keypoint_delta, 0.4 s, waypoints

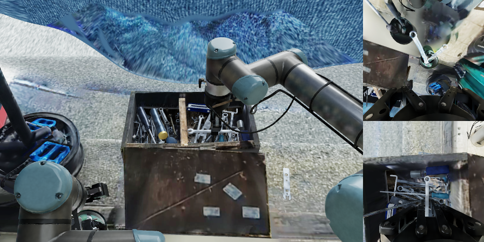R 103 815 736, 0 100 -1, -3 -1 -100, 21. L -244 696 405, -14 89 43, -95 0 -31, 88. Camera 1097, 0 73 69, 100 0 0

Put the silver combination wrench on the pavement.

R500504499500499481501500523
